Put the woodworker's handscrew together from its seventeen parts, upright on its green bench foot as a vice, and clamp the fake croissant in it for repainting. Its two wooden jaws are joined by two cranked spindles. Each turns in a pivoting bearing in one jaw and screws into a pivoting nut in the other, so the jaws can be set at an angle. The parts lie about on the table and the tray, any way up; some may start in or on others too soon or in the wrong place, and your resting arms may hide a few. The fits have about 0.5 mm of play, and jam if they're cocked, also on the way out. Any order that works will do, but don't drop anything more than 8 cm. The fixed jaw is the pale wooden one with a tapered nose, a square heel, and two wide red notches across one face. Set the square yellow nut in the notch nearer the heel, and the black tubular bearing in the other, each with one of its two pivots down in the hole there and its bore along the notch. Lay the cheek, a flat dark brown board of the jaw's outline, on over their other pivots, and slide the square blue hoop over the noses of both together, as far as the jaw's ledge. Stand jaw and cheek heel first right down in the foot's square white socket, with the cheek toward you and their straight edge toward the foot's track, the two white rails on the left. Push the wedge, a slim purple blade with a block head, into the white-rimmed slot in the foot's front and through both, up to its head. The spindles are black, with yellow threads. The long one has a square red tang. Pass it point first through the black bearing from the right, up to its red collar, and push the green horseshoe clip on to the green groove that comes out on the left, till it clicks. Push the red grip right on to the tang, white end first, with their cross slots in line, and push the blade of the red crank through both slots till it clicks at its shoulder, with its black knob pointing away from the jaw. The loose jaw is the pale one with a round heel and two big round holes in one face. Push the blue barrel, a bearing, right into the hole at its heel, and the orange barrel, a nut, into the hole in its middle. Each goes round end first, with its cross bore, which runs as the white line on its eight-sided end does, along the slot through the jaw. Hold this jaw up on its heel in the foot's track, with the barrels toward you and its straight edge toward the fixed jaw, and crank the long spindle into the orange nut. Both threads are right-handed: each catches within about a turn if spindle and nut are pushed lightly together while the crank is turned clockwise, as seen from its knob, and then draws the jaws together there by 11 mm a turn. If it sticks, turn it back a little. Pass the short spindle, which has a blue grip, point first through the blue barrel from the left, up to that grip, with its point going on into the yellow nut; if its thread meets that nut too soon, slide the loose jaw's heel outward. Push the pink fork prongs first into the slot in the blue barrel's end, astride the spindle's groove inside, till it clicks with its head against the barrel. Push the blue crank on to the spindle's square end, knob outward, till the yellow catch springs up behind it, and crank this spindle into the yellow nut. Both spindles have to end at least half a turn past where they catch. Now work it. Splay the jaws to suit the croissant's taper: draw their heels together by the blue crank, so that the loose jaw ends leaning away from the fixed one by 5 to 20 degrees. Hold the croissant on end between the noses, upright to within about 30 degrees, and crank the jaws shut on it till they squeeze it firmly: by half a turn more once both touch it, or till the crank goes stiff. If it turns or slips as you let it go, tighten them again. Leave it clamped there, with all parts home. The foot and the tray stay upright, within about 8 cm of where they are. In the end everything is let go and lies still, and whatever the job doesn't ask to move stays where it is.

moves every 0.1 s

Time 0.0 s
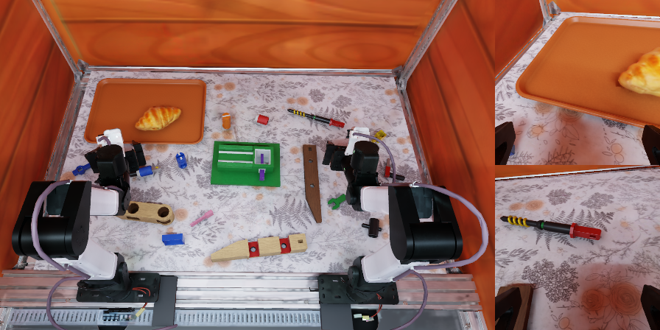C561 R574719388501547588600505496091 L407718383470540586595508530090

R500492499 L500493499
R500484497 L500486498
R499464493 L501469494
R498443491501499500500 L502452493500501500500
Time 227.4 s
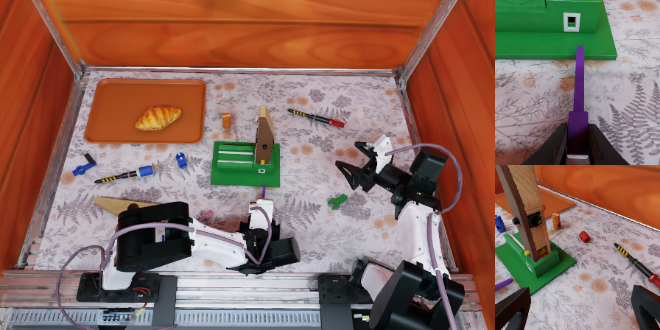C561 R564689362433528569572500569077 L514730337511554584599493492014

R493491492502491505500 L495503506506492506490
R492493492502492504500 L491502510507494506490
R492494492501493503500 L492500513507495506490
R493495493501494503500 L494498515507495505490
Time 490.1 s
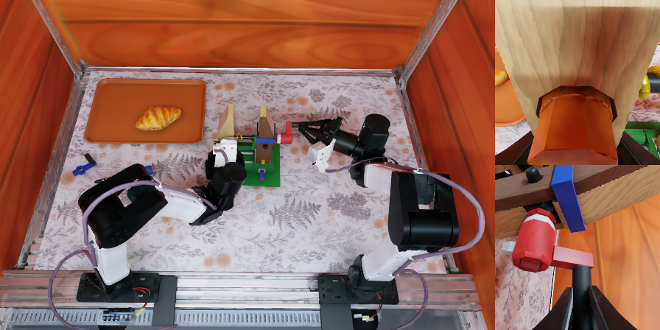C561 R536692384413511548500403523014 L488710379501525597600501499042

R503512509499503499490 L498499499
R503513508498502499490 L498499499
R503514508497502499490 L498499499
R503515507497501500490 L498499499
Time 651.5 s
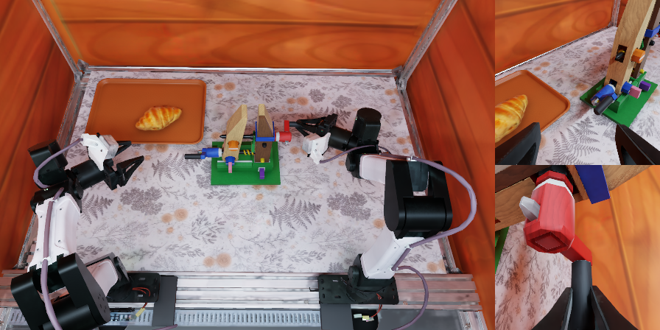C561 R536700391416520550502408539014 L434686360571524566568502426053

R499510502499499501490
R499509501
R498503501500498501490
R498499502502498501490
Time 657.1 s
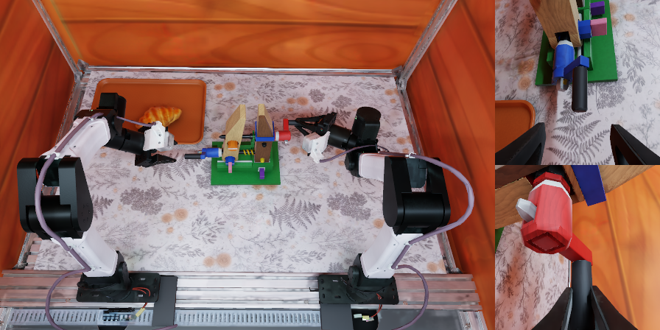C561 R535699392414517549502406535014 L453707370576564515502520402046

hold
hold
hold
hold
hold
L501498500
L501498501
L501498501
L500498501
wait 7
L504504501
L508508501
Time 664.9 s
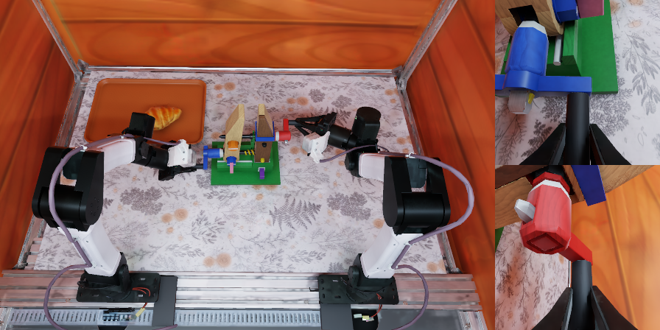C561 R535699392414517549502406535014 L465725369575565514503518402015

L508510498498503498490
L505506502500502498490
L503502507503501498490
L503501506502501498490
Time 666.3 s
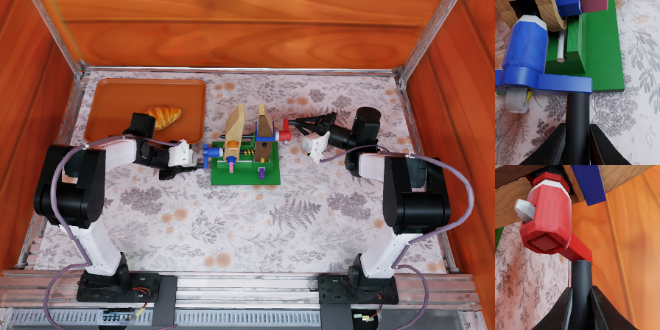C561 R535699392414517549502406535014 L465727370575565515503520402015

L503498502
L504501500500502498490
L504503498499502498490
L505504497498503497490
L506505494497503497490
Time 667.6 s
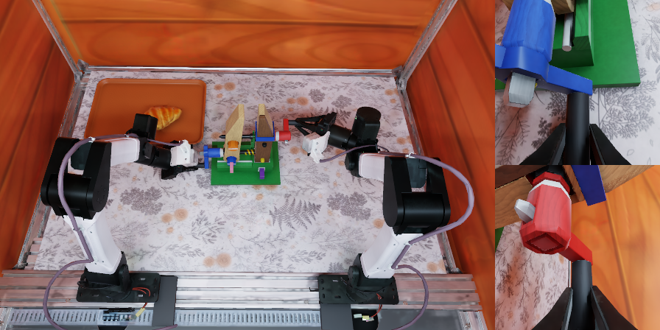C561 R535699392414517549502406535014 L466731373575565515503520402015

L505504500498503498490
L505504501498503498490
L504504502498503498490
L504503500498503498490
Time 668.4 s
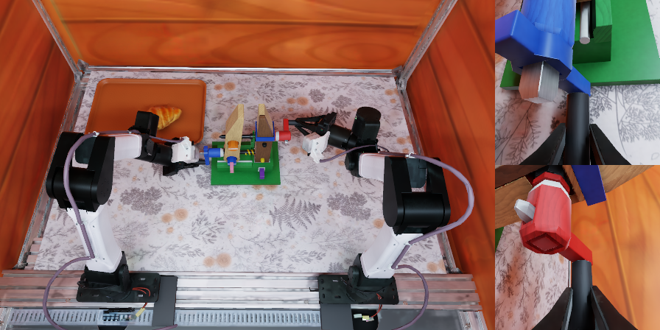C561 R535699392414517549502406535014 L466733377575564516504520402015

L504500505500503498490
L504500505500503498490
L504499506500503498490
L504499506500503498490
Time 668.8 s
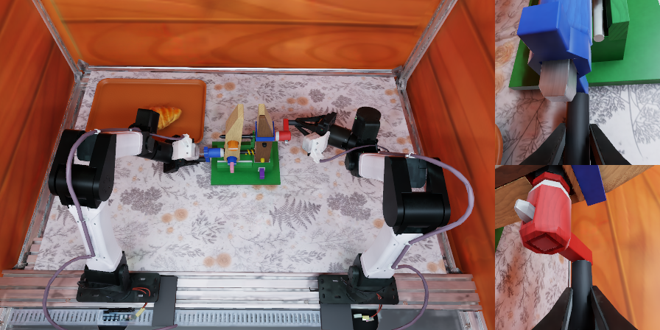C561 R535699392414517549502406535014 L466734380575564517504521402015

L504499507500503498490
L504500505499503498490
L504498504
L504497503499502499490
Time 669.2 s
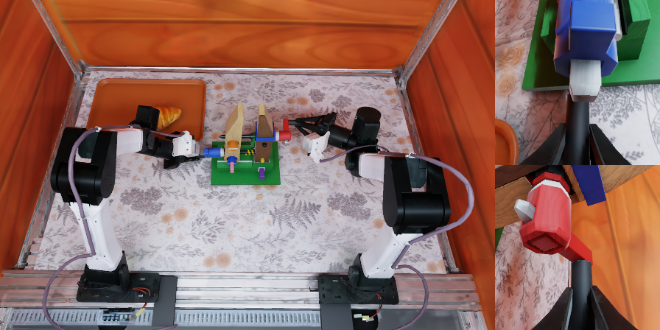C561 R535699392414517549502406535014 L466733383575563517503523403015

L504496503
L504495504
L505494506499502498490
L505494506499502498490
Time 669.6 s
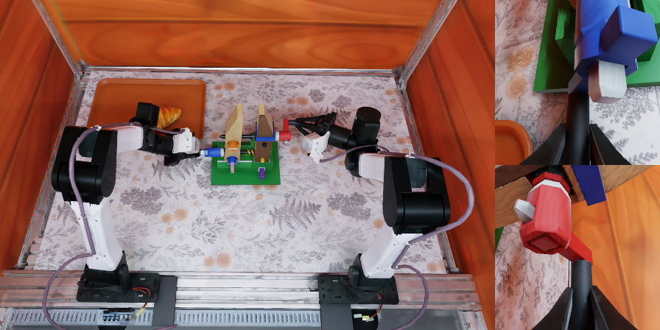C561 R535699392414517549502406535014 L466732385575563518503525403015

L505495504499502498490
L505494505499502498490
L505493508500502498490
L505492510500502498490
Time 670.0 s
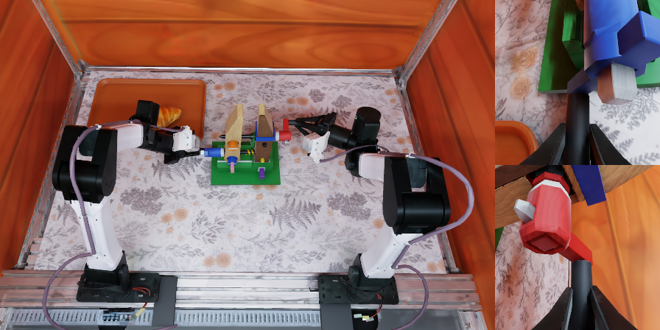C561 R535699392414517549502406535014 L466731386575563518503524403015

L506492510501502498490
L505493509501502498490
L506490510502502497490
L506488511503502497490
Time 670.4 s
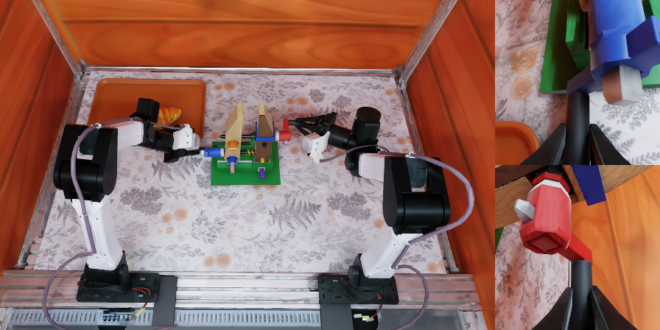C561 R535699392414517549502406535014 L466731386575564516502522403015

L506485512504502497490
L506483512504502497490
L507482512504502497490
L507481512504502496490
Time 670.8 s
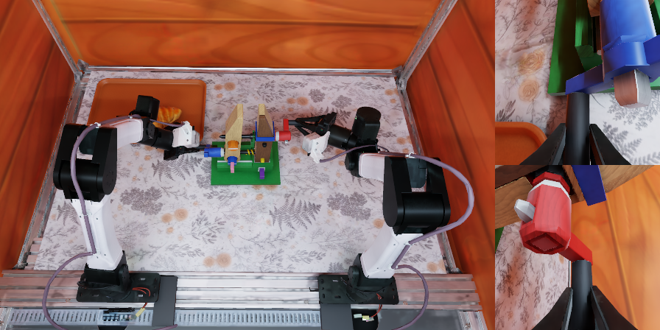C561 R535699392414517549502406535014 L466729388575563517502523403015

L508481512505502496490
L508479512505502496490
L508478512505502496490
L509476513505502496490
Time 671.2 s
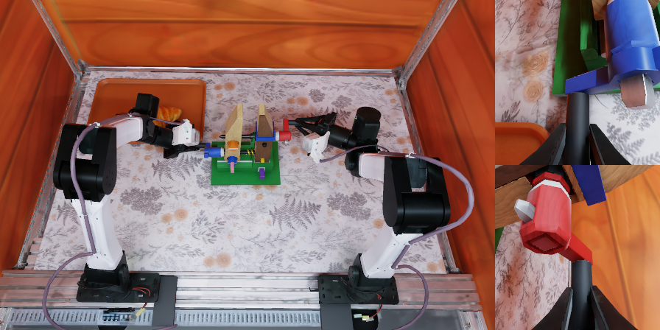C561 R535699392414517549502406535014 L466728389575563517502523403015

L509475514506502495490
L509474514506502495490
L509473515507502495490
L510471514507502495490
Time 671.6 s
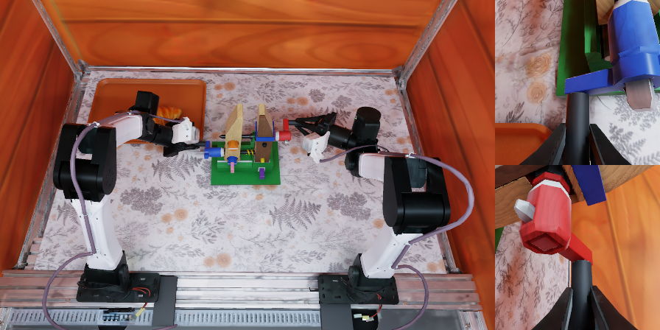C561 R535699392414517549502406535014 L466727389575564516502523403015

L510469512507503495490
L511467512507503494490
L511466511507503494490
L512465510507503494490
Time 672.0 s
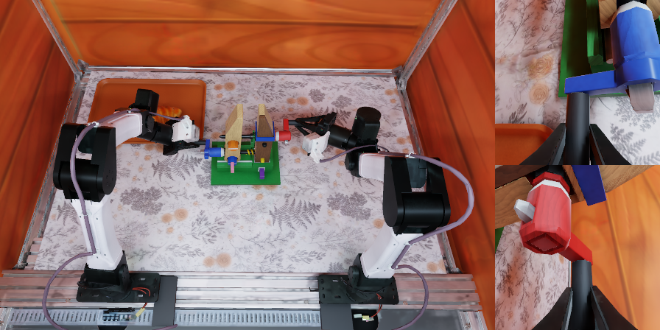C561 R535699392414517549502406535014 L466726390575564516502522402015

L512463509507503493490
L512461508508503493490
L513459507508503493490
L513456507508503493490
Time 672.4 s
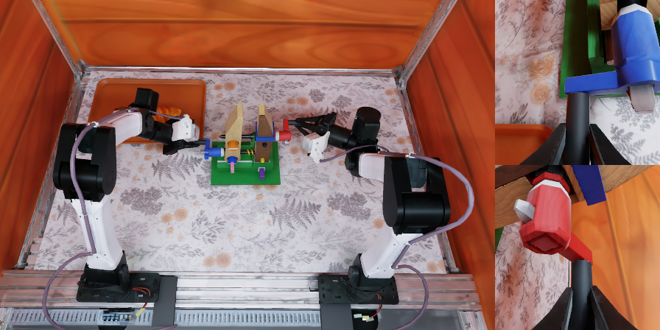C561 R535699392414517549502406535014 L466725390575564516502522402015

L513456507508503493490
L513457504507503493490
L513458501506503493490
L512459498505503493490
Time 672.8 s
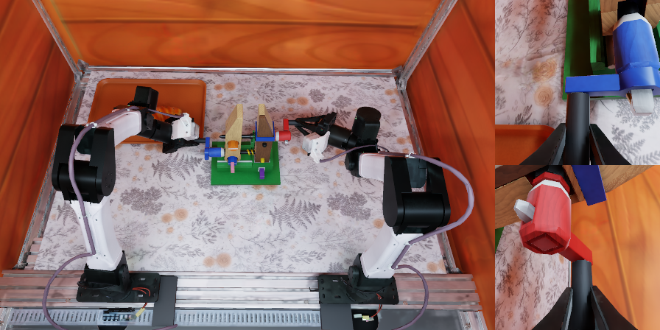C561 R535699392414517549502406535014 L466723390575564516502522403015

L512460495503503493490
L512462492502503494490
L512464490501503494490
L510470491500502495490
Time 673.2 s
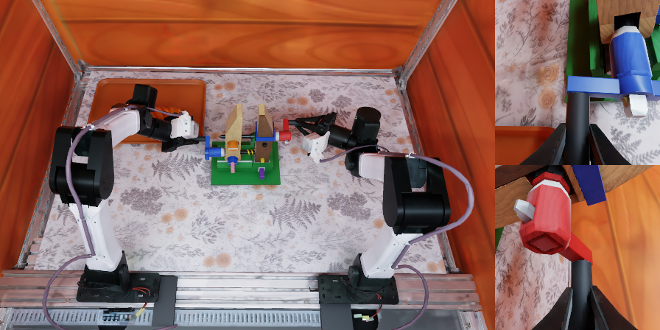C561 R535699392414517549502406535014 L466720389575564517502523403015

L508475493499502496490
L506480494499501496490
L505483494498501497490
L503485494497500498490
L501488494497499499490
L501488494497499499490
L501488494497500499490
L501488494497500499490
L502488494497500499490
L502488494497500499490
L501488494497500499490
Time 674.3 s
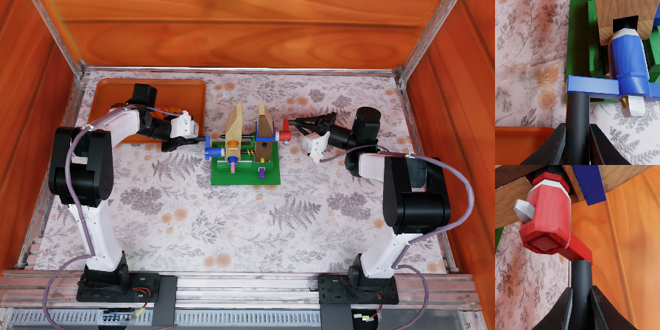C561 R535699392414517549502406535014 L466720389575564517502523403015

L502488495
L502488496
L502491497
L502494499
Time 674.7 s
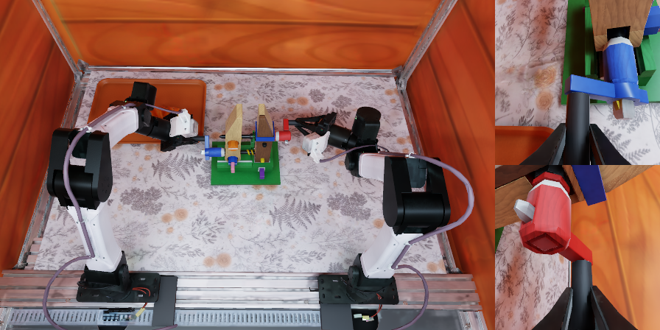C561 R535699392414517549502406535014 L466717388575564515502520402015

L502497500
L502498501
L502498501
L502498501
L502498501
L502498501
L501498501
L501498501
L501498501
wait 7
L502496500501500498490
L504494500502501497490
L506491499502501497490
L507489499503502496490
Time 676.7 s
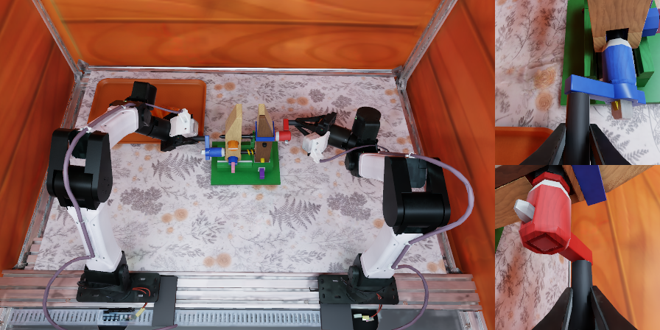C561 R535699392414517549502406535014 L466717387575564515502520402015

L508487498503502495490
L510485498504503494490
L512483497504503494490
L513481497505504493490
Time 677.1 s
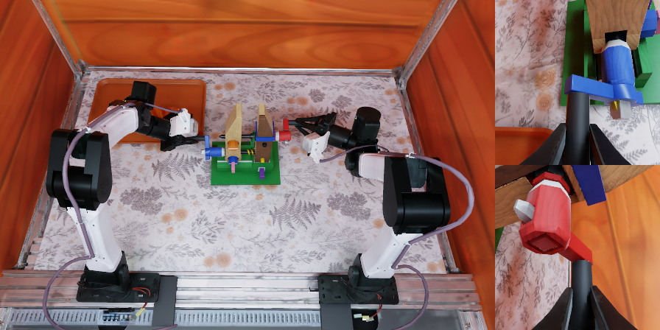C561 R535699392414517549502406535014 L466716387575564515502520402015

L514480497505504492490
L514481495505504492490
L514481492505504492490
L515480490504504492490
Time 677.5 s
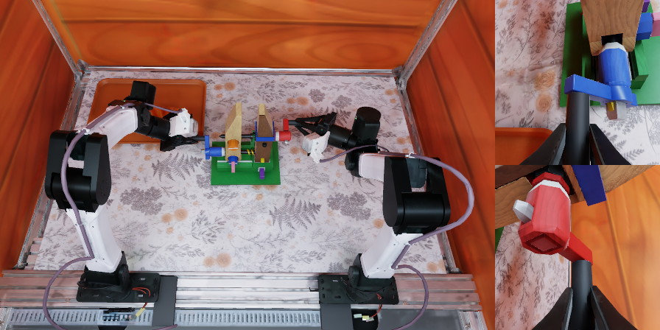C561 R535699392414517549502406535014 L466715386575564515502520402015

L515481488504504492490
L515482488503504492490
L515483487503504492490
L515484487502504492490
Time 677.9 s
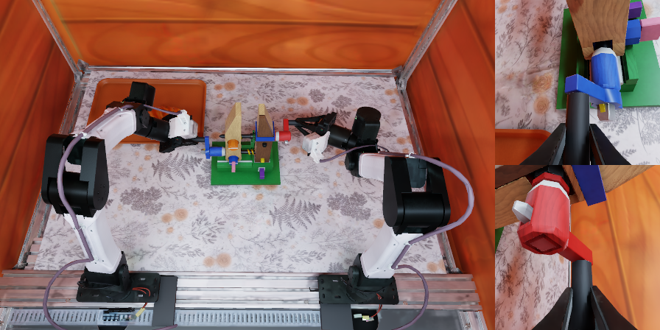C561 R535699392414517549502406535014 L466713384575564515502522402015

L515485486502504492490
L516485487502504492490
L515487486501504492490
L515489485501504492490
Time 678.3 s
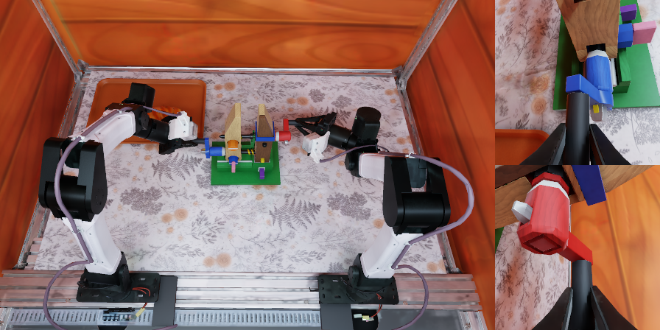C561 R535699392414517549502406535014 L467712382575564516502522402015

L515491484500504492490
L515492483500504492490
L515494483500505492490
L515495482500505492490
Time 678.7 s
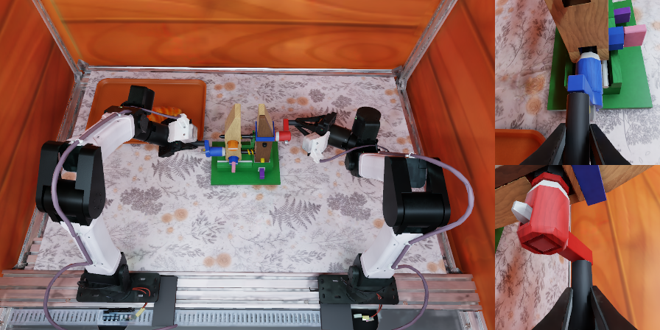C561 R535699392414517549502406535014 L467712380575564516502521402015

L515496482500505492490
L515497481499505493490
L515498480498505493490
L515498479498505493490
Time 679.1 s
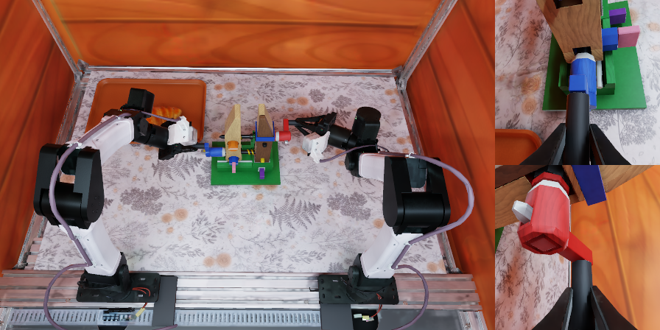C561 R535699392414517549502406535014 L467712378575564516503521402015

L515499480498505493490
L515500480498506493490
L514502481499506493490
L514504480498506494490
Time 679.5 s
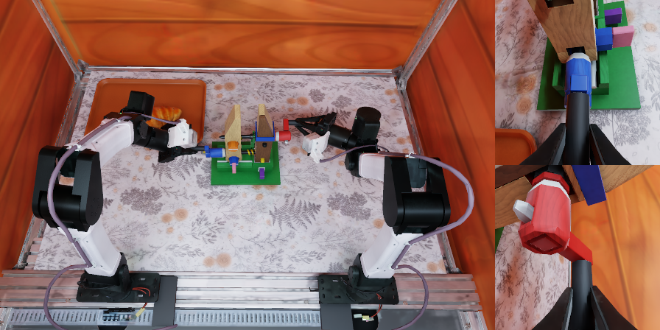C561 R535699392414517549502406535014 L467713376575564516503520402015

L514505479498506494490
L514505479497505494490
L513507478497505494490
L513509477496506495490
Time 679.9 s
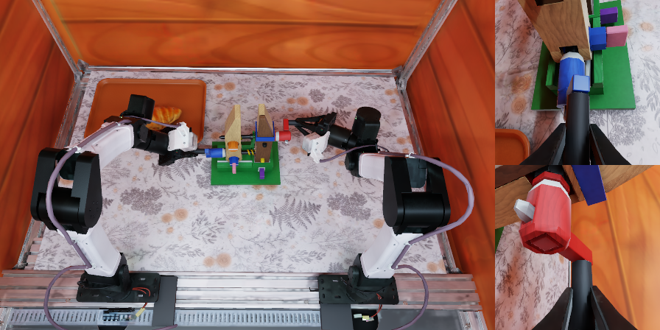C561 R535699392414517549502406535014 L467714374576564516504520402015

L513509478496506495490
L513510478496506495490
L512512476496505495490
L512512476496505496490
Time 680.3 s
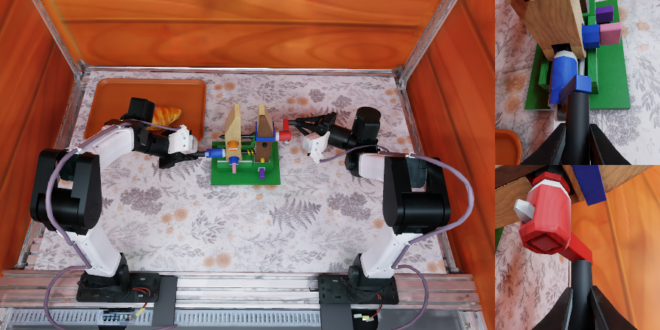C561 R535699392414517549502406535014 L467715373576563515504519402015

L512511477496506496490
L511512480497506496490
L511514480497506497490
L511517480496505497490
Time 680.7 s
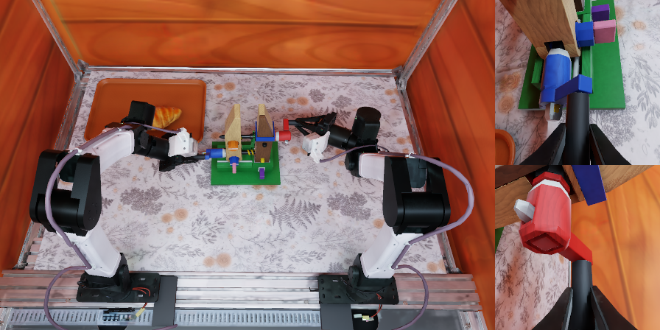C561 R535699392414517549502406535014 L467717371576563515504518402015

L510518480496505497490
L510519481496505497490
L510520482496505498490
L509521482496505498490
